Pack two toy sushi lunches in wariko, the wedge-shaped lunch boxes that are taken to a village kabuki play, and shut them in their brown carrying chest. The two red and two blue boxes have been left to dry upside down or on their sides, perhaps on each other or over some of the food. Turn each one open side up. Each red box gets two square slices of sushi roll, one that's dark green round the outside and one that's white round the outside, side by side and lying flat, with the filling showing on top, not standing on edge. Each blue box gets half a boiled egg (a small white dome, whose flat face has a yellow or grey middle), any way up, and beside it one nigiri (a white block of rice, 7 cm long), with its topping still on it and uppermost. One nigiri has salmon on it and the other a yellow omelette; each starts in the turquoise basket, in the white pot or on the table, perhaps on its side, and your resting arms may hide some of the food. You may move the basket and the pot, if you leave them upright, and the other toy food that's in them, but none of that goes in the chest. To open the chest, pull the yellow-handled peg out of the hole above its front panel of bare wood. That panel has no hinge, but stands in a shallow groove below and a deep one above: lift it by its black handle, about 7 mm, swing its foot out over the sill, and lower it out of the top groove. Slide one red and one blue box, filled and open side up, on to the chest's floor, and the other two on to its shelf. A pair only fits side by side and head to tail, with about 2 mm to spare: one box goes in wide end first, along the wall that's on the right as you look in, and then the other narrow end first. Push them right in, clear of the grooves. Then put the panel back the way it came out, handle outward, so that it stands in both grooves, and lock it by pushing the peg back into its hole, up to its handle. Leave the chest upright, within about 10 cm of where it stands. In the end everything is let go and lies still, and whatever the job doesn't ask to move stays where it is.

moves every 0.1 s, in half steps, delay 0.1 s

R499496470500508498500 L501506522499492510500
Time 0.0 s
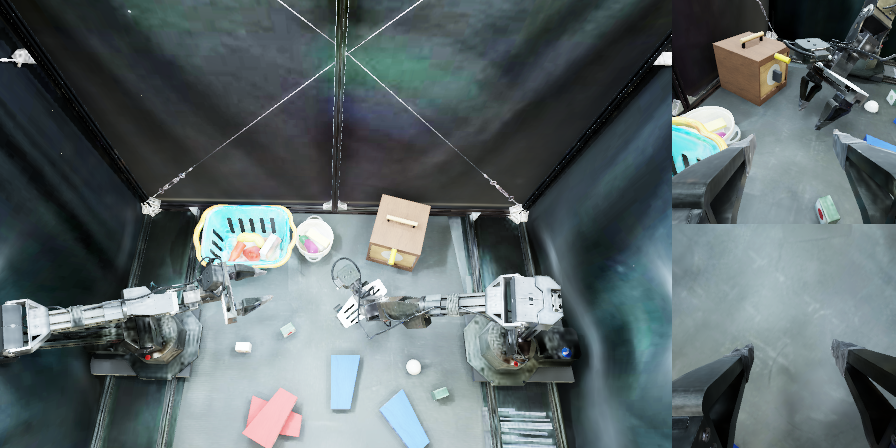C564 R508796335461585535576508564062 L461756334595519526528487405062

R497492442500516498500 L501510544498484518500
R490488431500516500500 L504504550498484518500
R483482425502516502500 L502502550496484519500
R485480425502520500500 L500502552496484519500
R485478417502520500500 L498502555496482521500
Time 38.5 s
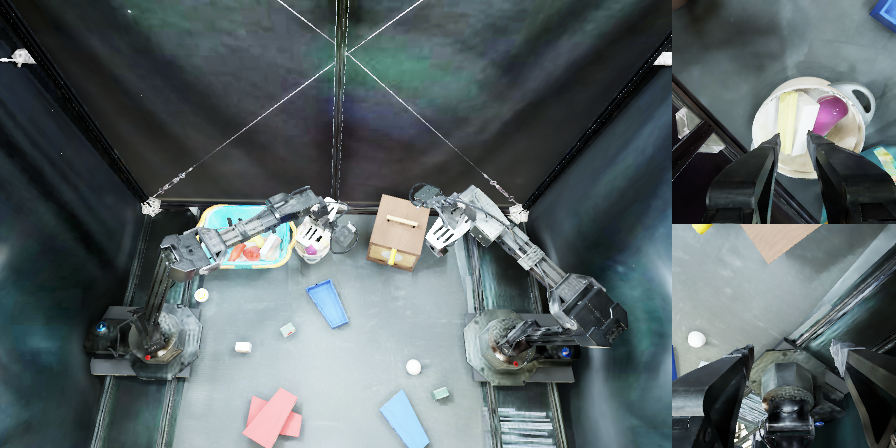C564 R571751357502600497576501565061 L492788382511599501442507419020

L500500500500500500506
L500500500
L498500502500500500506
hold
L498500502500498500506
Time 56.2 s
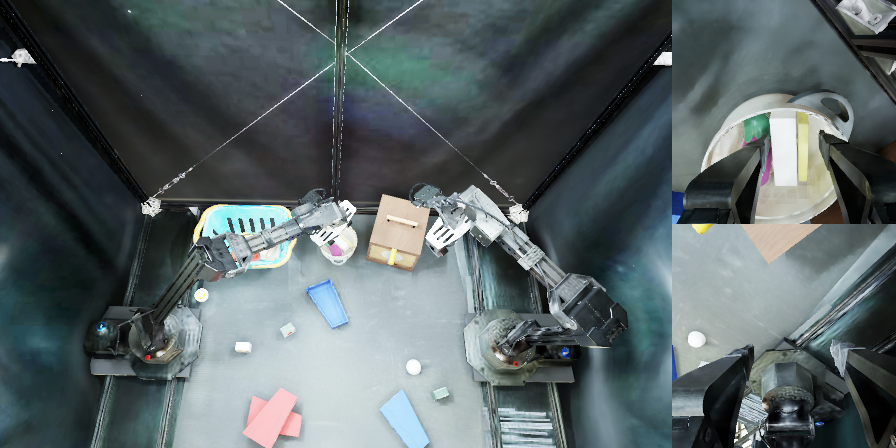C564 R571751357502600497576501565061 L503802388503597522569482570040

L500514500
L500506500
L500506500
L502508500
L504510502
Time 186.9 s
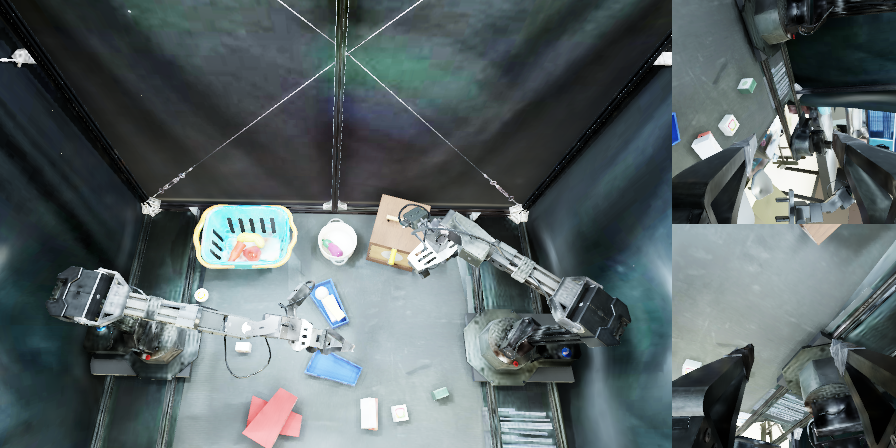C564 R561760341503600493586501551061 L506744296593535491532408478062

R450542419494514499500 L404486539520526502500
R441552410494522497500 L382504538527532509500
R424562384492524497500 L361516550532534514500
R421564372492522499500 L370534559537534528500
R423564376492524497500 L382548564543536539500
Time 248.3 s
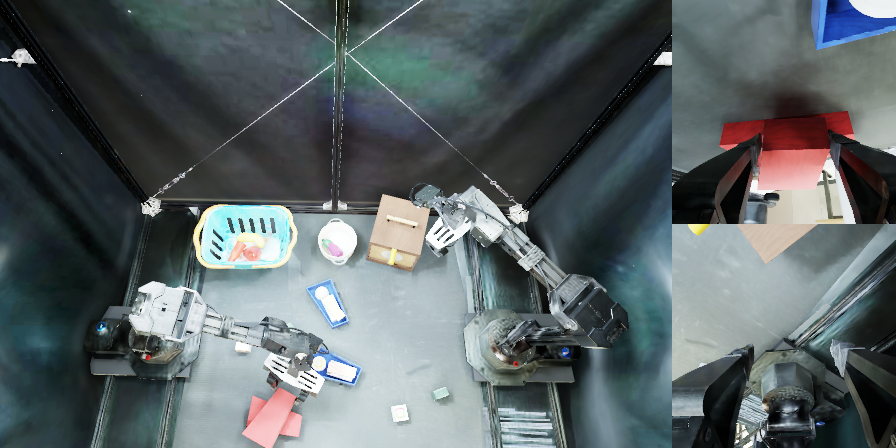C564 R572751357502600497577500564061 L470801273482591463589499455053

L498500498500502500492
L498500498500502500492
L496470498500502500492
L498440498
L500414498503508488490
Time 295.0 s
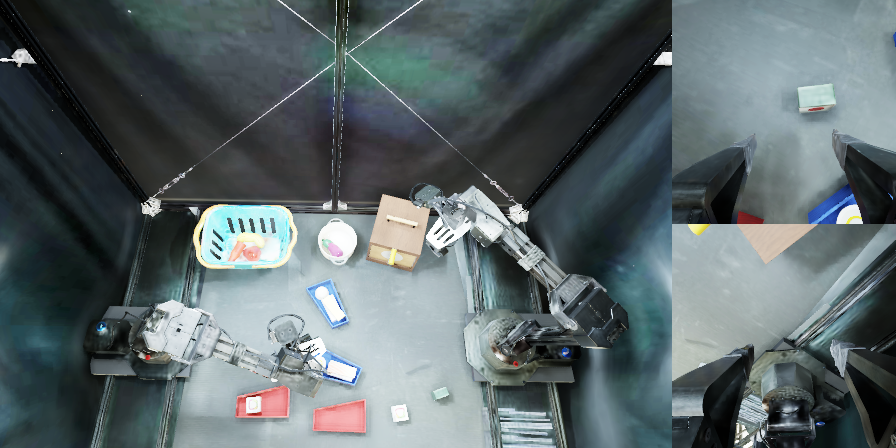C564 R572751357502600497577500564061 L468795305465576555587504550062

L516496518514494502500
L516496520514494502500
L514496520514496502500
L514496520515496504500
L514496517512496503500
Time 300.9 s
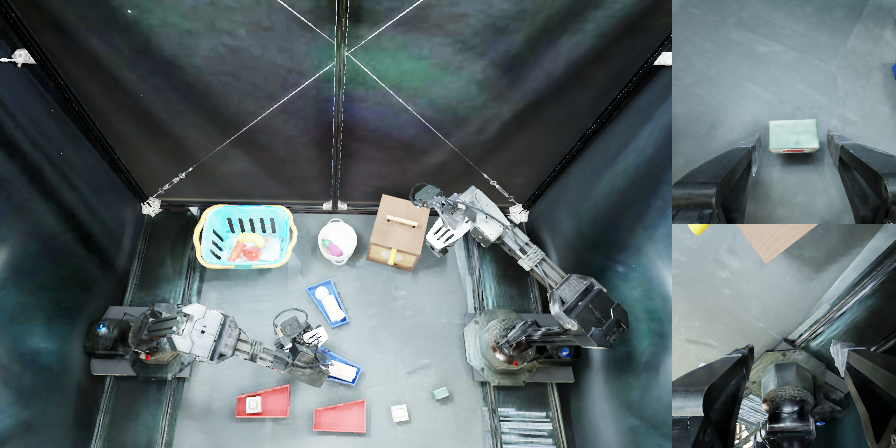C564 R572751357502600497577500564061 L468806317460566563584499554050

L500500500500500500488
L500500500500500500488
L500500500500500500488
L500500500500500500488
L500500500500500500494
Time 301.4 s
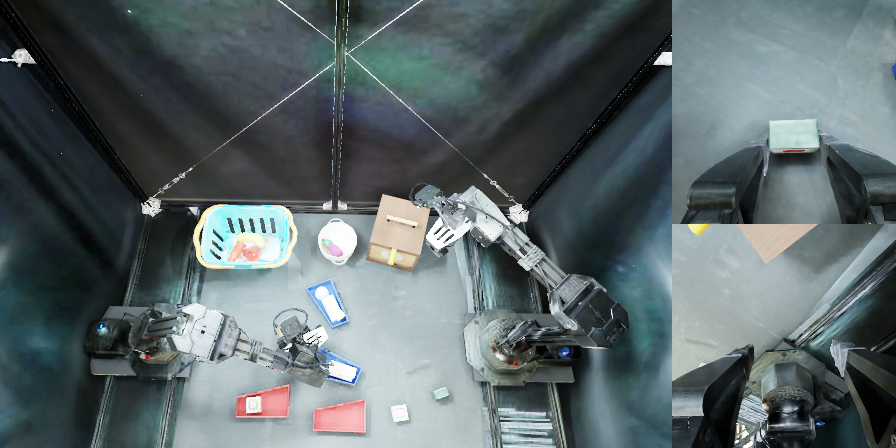C564 R572751357502600497577500564061 L468806317460566563584499554036

L500500500500500500494
L500472498500500500494
L500444498498500500504
L499434472479508492500
L498442448460514484500
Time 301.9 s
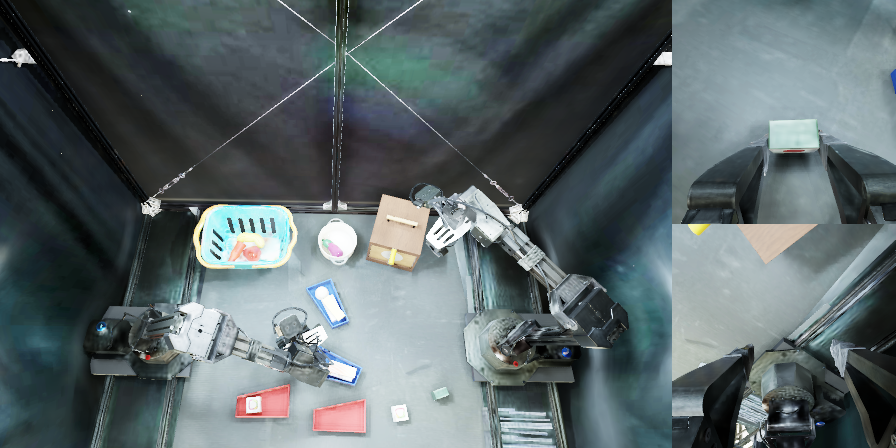C564 R572751357502600497577500564061 L467802316459566563584501554036

L496464426445520478500
L494480414439522477500
L494488408437524475500
L492492408435524477500
L492492408435524477500
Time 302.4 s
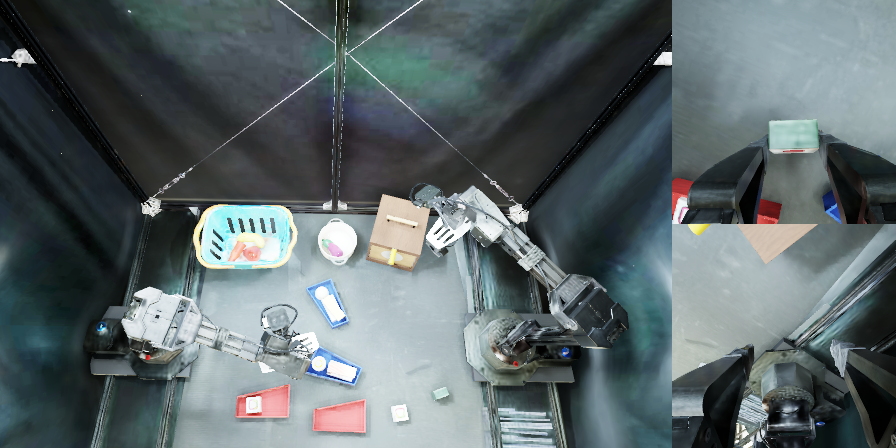C564 R572751357502600497577500564061 L466797302477591534591508540036

L492492410435522477500
L492492414435520475500
L494492414435520475500
L494490414435518477500
L492490414435518479500
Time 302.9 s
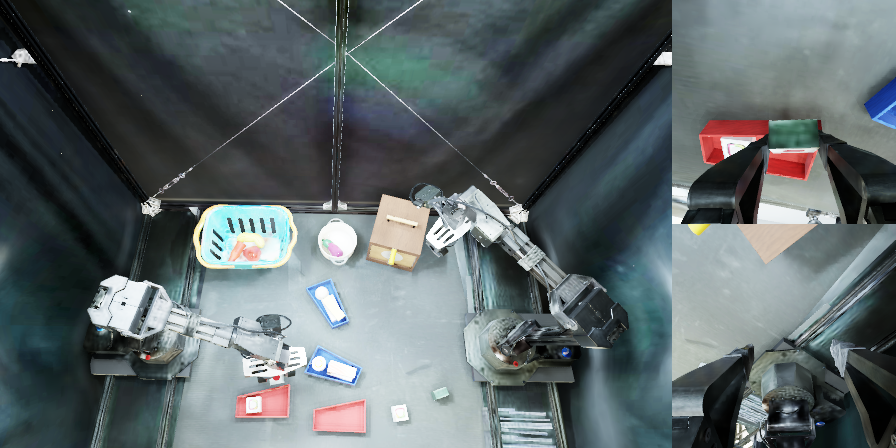C564 R572751357502600497577500564061 L463796283495599488598507517036

L494492426443514480500
L499492436452510483500
L501492460471504489500
L504494479485498496500
L505496491494498499500
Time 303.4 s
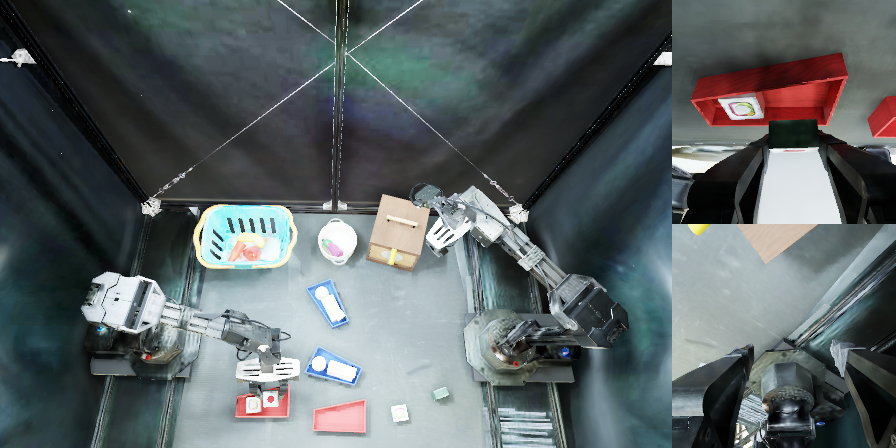C564 R572751357502600497577500564061 L461796271502590456600500505036

L506496497
L506496497
L506496497
L506498497
L506498497
L506498497
L506498497
L506498497
L504498498
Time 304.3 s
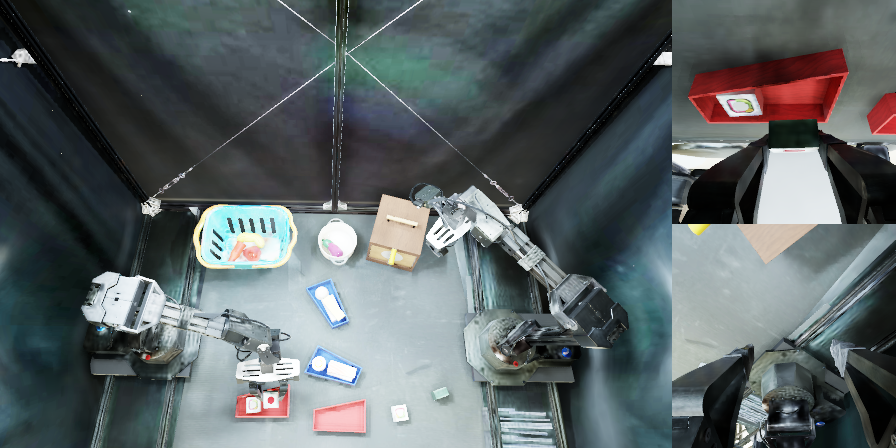C564 R572751357502600497577500564061 L461795270502589455600500506036

L504498500
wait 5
L500518500
L498534502
L498532502
L494534503
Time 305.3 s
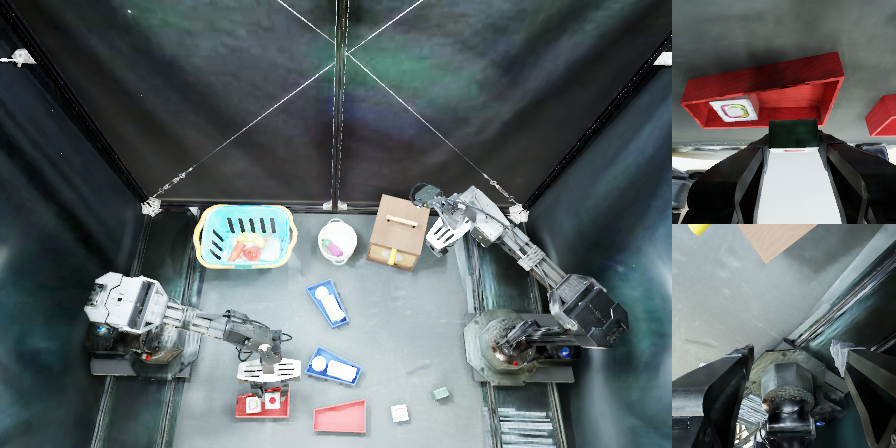C564 R572751357502600497577500564061 L462798270504589454600499505036

L492536501
L490530501
L490526501
L490526501500498504500
L490528501
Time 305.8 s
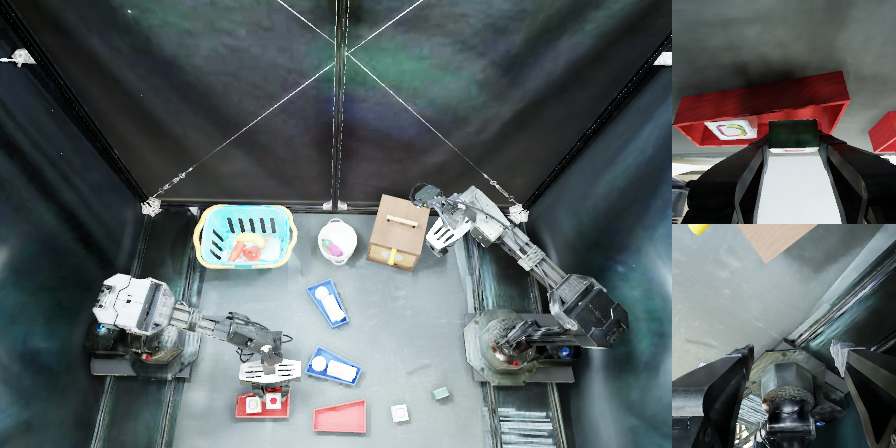C564 R572751357502600497577500564061 L462803270504589454600498506036

L492526501
L490524501
L490518501
L490514501
L492508501
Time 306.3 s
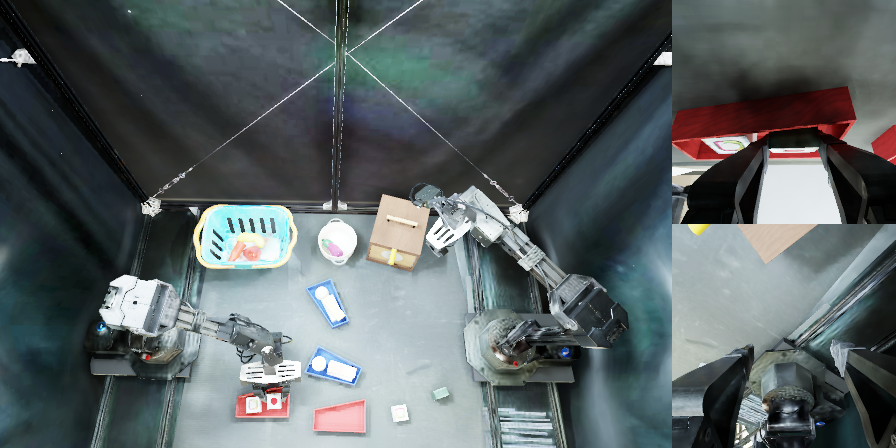C564 R572751357502600497577500564061 L462806270504589454600499506036

L492504501
L494498501
L494500501
hold
hold
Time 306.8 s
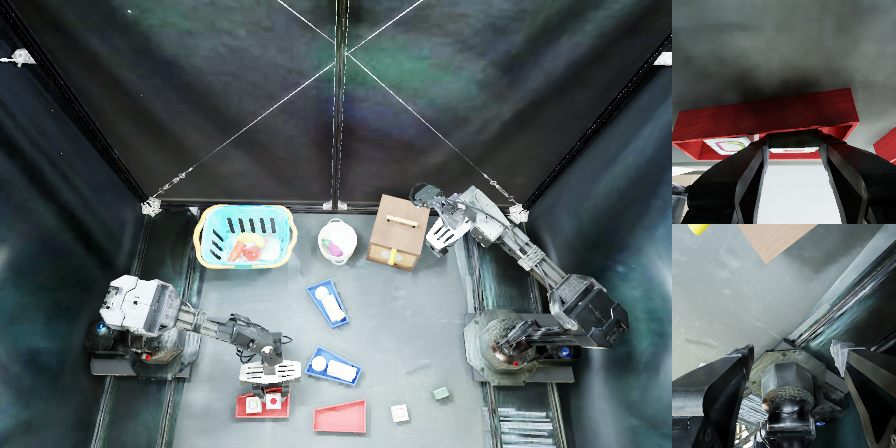C564 R572751357502600497577500564061 L461806270503589454600499506036

hold
L498500500502498500514
L498500500500500500508
hold
hold
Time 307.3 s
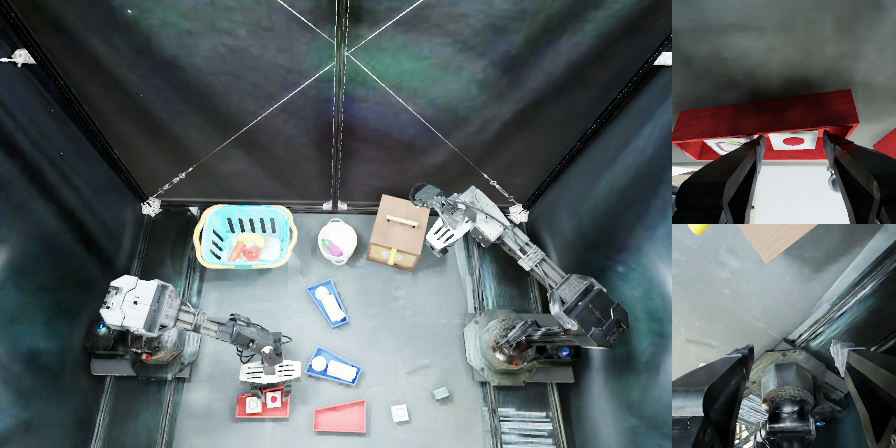C564 R572751357502600497577500564061 L461806270503589454600500507045

hold
hold
hold
hold
hold
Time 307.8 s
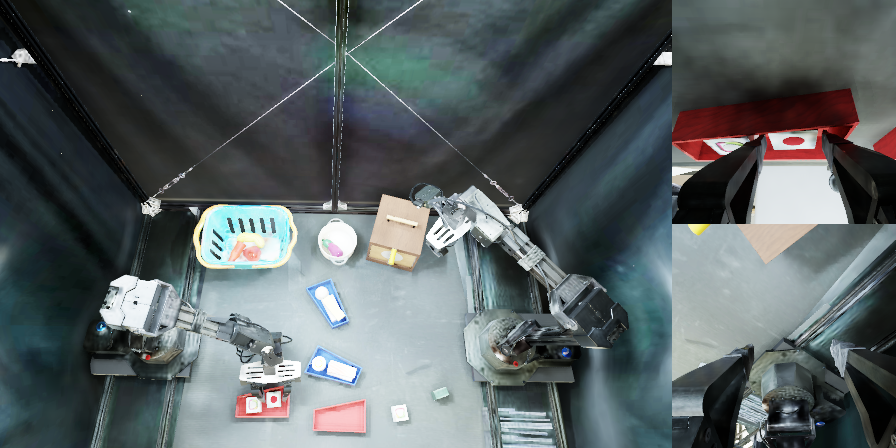C564 R572751357502600497577500564061 L461806270503589454600500506045

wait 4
R479516476499504494500 L500468500
R459532454501510488500 L502436500
R435552423504510481500 L499412512502502498500
R429562403505510477500 L499404526506506495500
R435566393511510477500 L484414568511516495500
R445566388518512478500 L472426606515524494500
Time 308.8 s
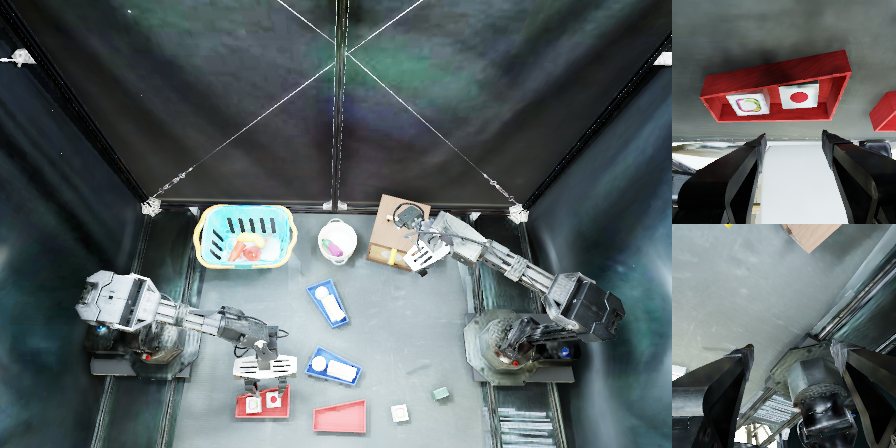C564 R561759344513599500583490555061 L459792273502590456600499503045

R459566386522510481500 L464436629517528494505
R467564385526508483500 L465438635519530494505
R481562385529508489500 L463438633519530494516
R491560386533506490500 L461438631519530494513
R503558389536504496500 L461438633519530494508
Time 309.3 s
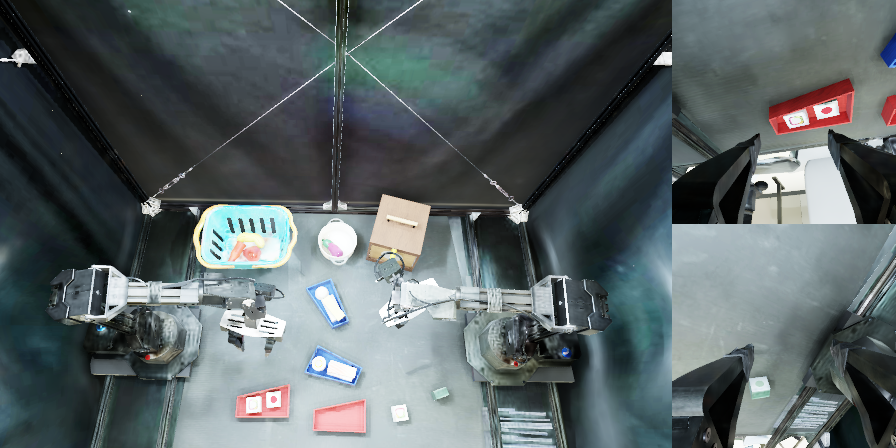C564 R552772319525596515586471542061 L450778300498594467598495479058

R512556390536502502500 L461438633519530494500
R522554395537500508500 L461438635520528496500
R529552400538500512500 L461436635520528496500
R538550407536498518500 L461436635520530496500
R544548410535496522500 L461436637521530494500
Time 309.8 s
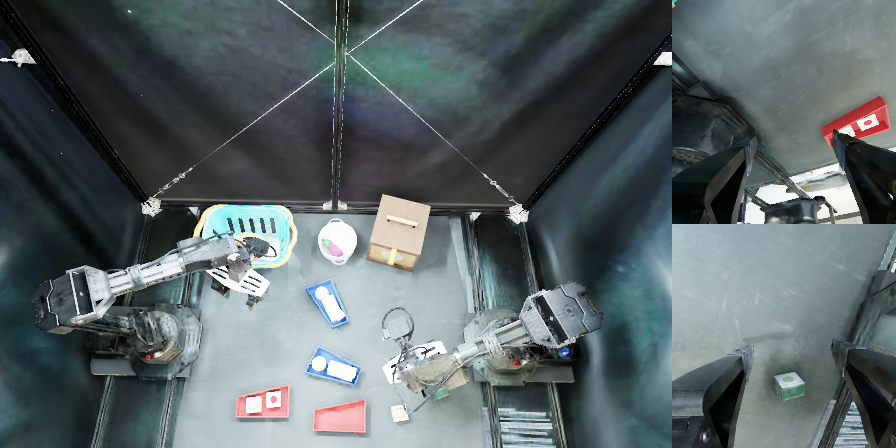C564 R555783294520590539590467529061 L440765328496598480589495455062

R551546420533494528500 L461436635521528494500
R556544423530492533500 L461436635521528494500
R561540431524488537500 L465444619518524496500
R563538436523488540500 L472454606516520498500
R557532451516488536500 L487472564510510499500
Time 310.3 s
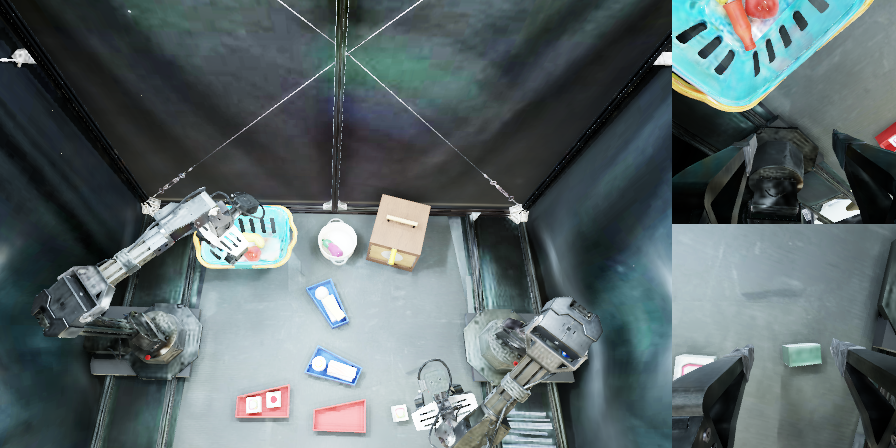C564 R565792275497582557595485526061 L431752354498600494576498435062

R550526464512488533500 L500488534506504499500
R531516486508492521500 L506498515
R514508502507494509500 L507498511
R503504512506498501500 L509498509
R499502512 L507500509
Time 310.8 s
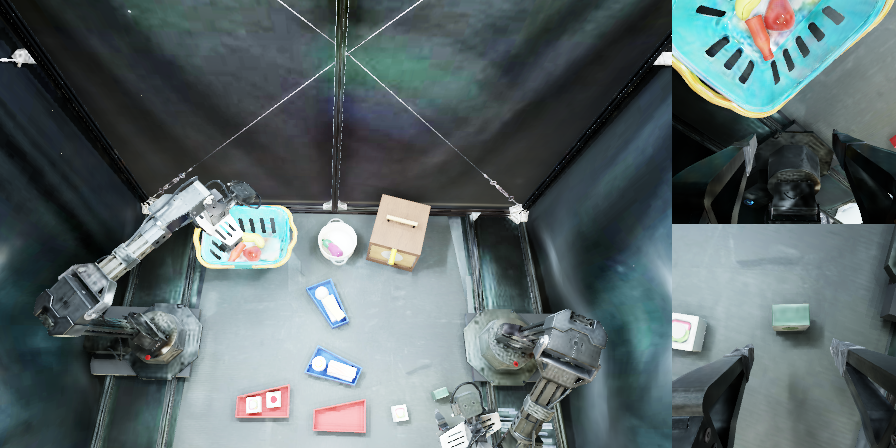C564 R573796267479577560595501531061 L429750359498600497574499433062

R502502514 L507500509
R501502512 L507500509
R501500512 L507500509
R501500512 L507500509
R501500512 L507500507
R501500512 L507500505
R501500512 L504498504
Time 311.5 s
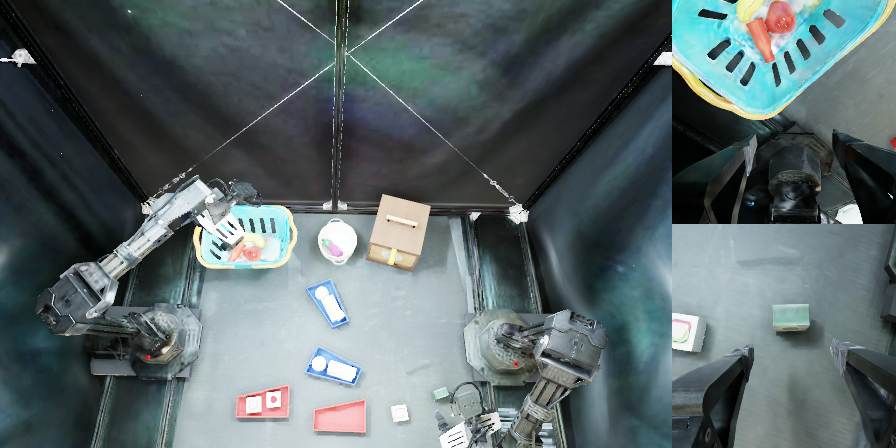C564 R573796267479577560595501532061 L430750360498600497574499433062

R501500510 L502498502
R501502508
R500500504
hold
hold
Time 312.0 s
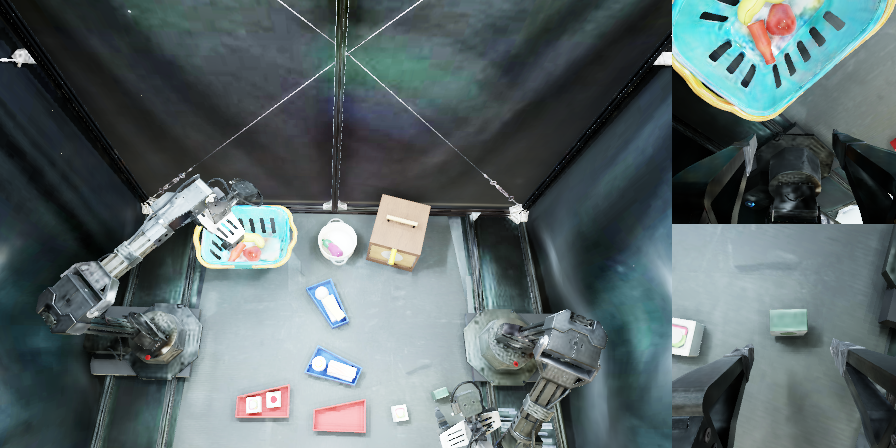C564 R573796269479576561595500532061 L430750361498600497574500433062

hold
R495518511
R492532519
R492532519500504500500
R494528517
R494526517
R496524515
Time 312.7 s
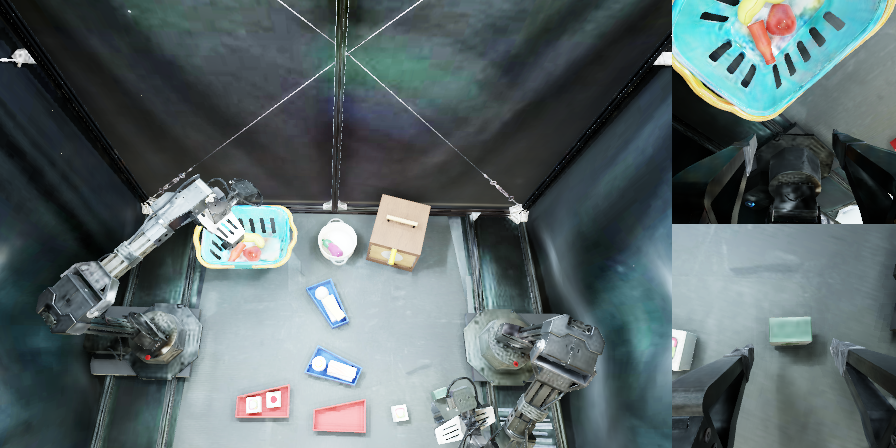C564 R572801272480576562595500531061 L430750361498600497574500433062

R495520513
R497518508
R497516510
R497516510
R497516510
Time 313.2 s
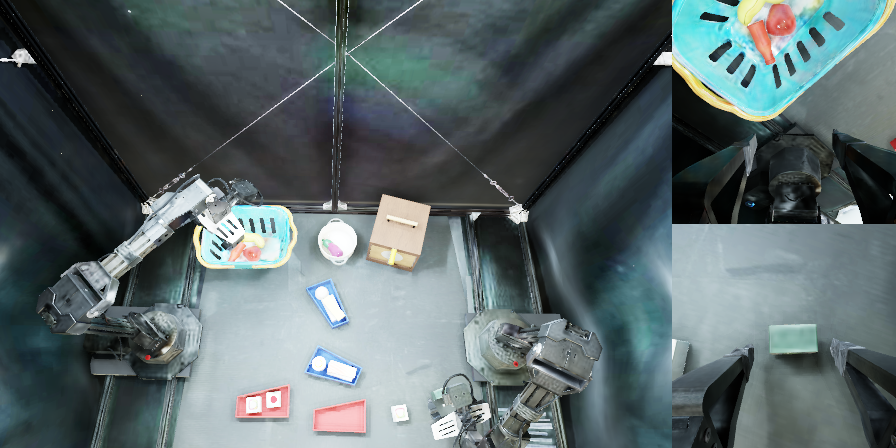C564 R571805274480576562595500530061 L430750361498600497574500433062

R499512508
R499508506
R500504504
hold
hold
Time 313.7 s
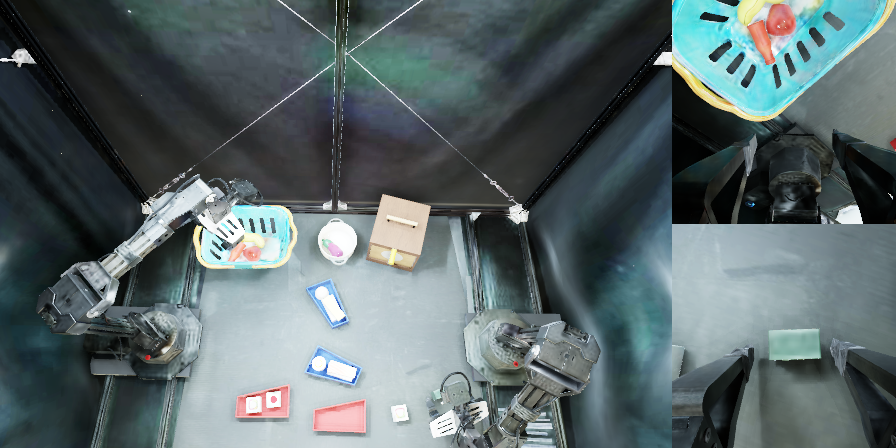C564 R571807275480576562595500530061 L430750361498600497574500433062

hold
R500502502500502500494
R500502502500502500494
R500500500500500500488
R500500500500500500488
R500500500500500500488
R500500500500500500488
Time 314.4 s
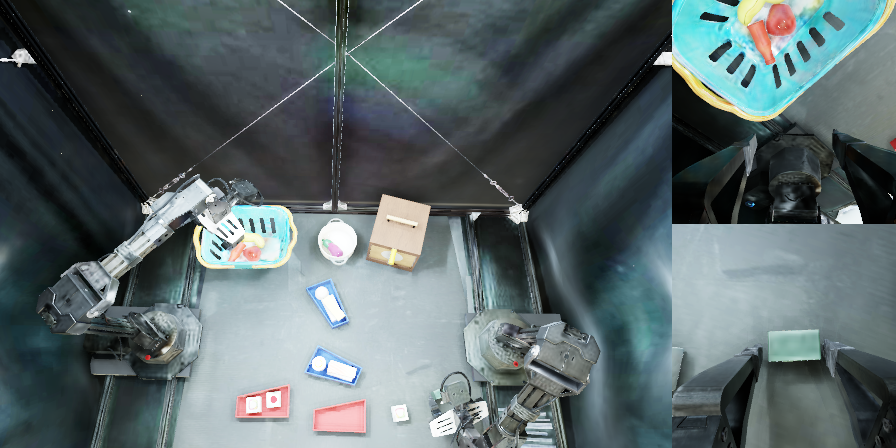C564 R571807275480576562595501530046 L430750361498600497574500433062

R500500500500500500488
R500500500500500500488
R500500500500500500488
R500500500500500500494
R500500500500500500494
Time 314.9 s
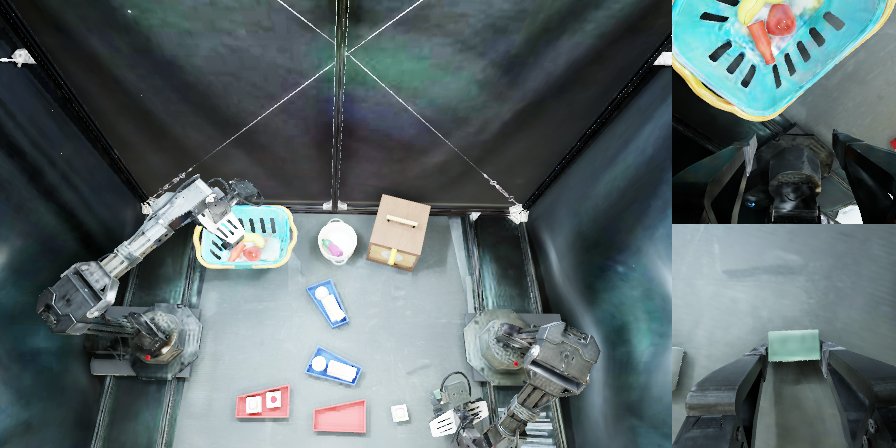C564 R571807275480576562595501530036 L430750361498600497574500433062

R500472500498500500494
R498442500498500500504
R475432493484502498500
R452440485469506495500
R433458481459508495500
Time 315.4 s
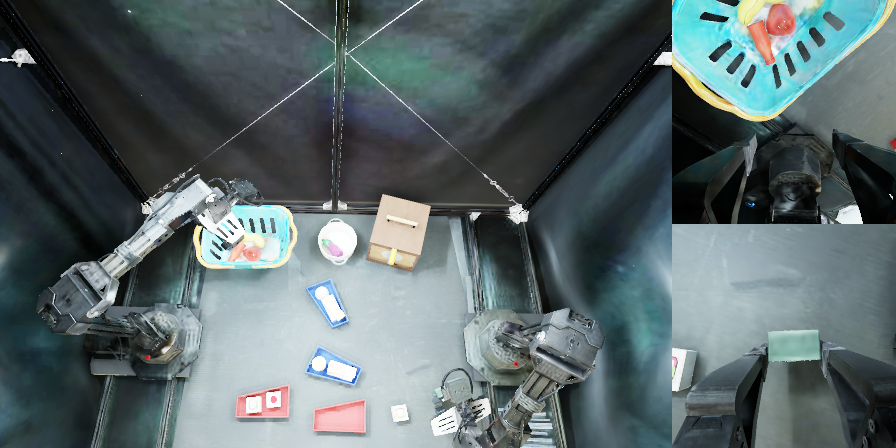C564 R569800276482578559595500530036 L430750361498600497574500433062

R425470476455510497500
R425476474453510497500
R422476473453508497500
R422476473453508497500
R420476473453508497500
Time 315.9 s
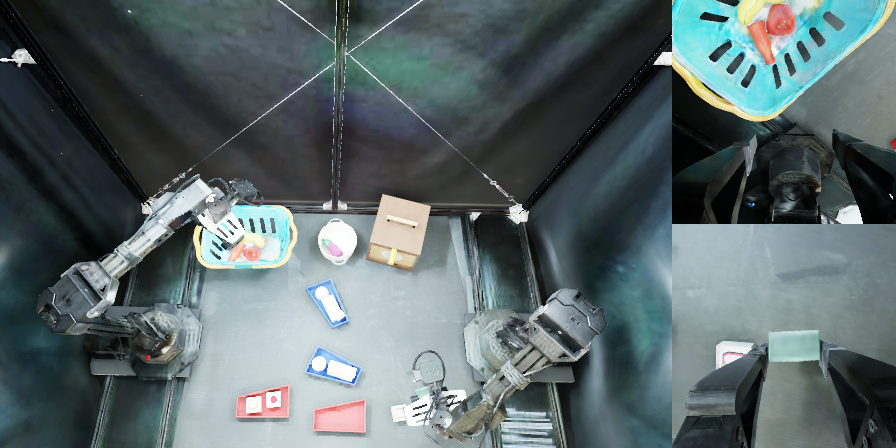C564 R555796273491594534597501523036 L430750361498600497574500433062

R420478473452508499500
R418482473454510499500
R418486473453510497500
R416488473453510497500
R416492473453510497500
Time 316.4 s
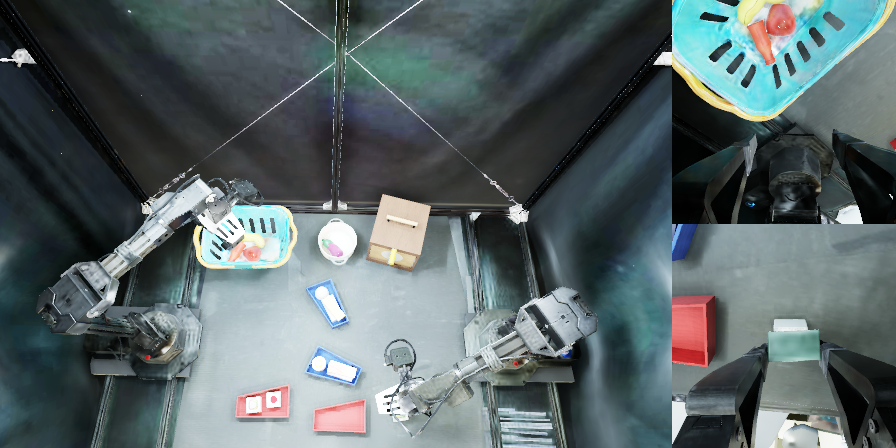C564 R541794269498600502599502516036 L430750361498600497574500433062

R414492474454510499500
R415494476454510499500
R415494476454510499500
R438490483470508501500
R442488485472506503500
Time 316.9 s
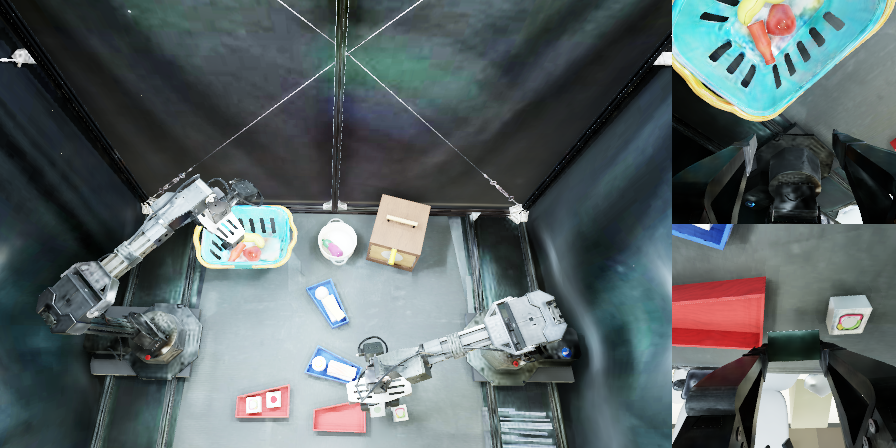C564 R526796265502596471600500508036 L430750361498600497574500433062

R445488480472504503500
R444490482472504501500
R455488491480506502500
R459486491484504504500
R460484488485502506500
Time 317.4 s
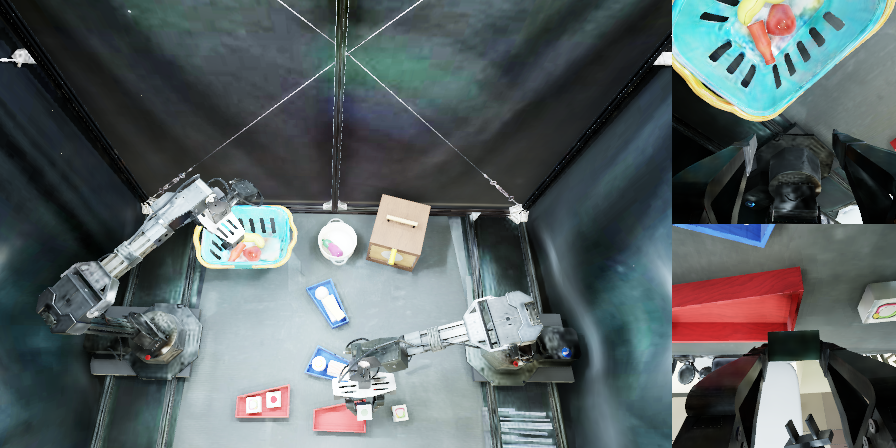C564 R519797263504590456600498505036 L430750361498600497574500433062

R463484490485502506500
R463484492487502506500
R465484494487502506500
R465484492487502508500
R467482492487502508500
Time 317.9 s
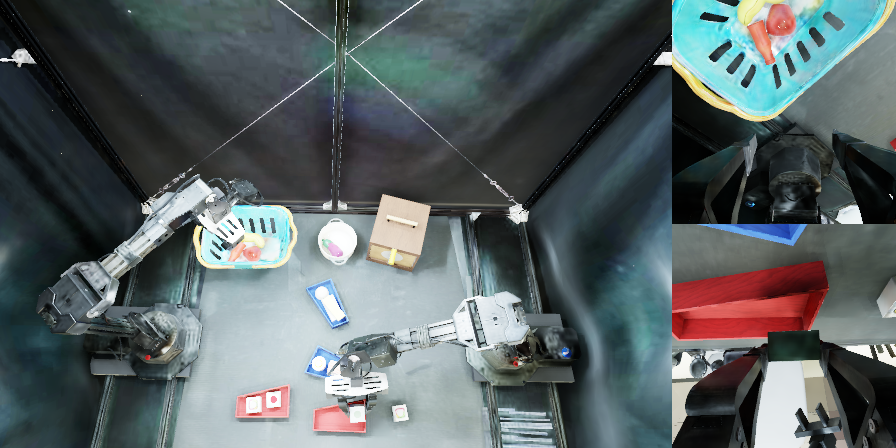C564 R515798261504585448600497503036 L430750361498600497574500433062

R471482495491502507500
R477482497495502507500
R481480496497502506500
R481480496497500508500
R481480496497500508500
R481480496497500508500
R481480496497500508500
R481480496499500508500
R481480496499500508500
R481482496499500508500
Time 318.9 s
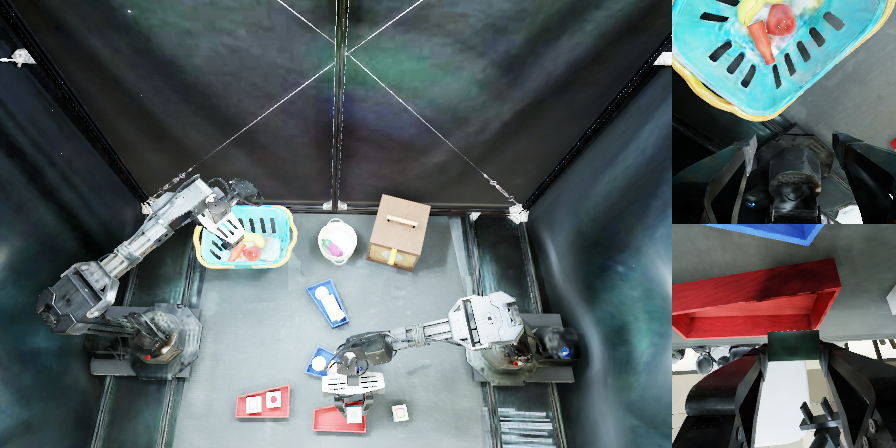C564 R513798261504583445600496503036 L430750361498600497574500433062

R483482496497500508500
R481480496497500508500
R483482496497500506500
R483482496497500506500
R483482496499500508500
R481480496499500508500
R483480496497500508500
R482498498497502508500
R484512498499504508500
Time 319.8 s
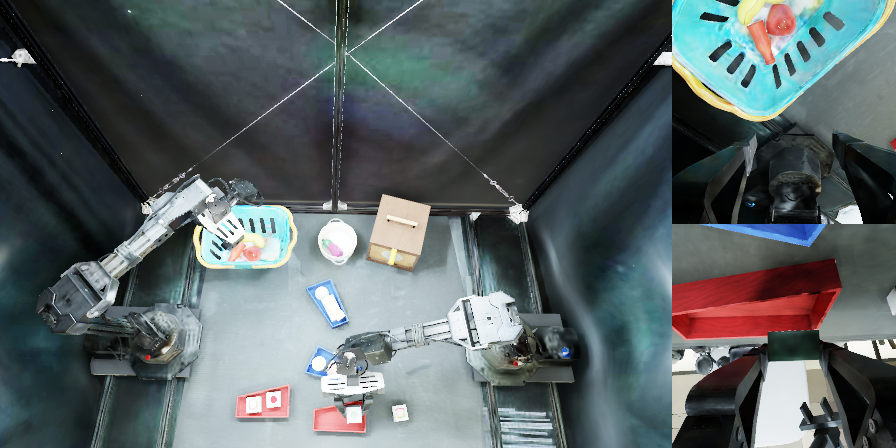C564 R513799261504583445600497503036 L430750361498600497574500433062

R486514500499504506500
R490514499499502506500
R490512499499502506500
R490512499499502506500
R490504499
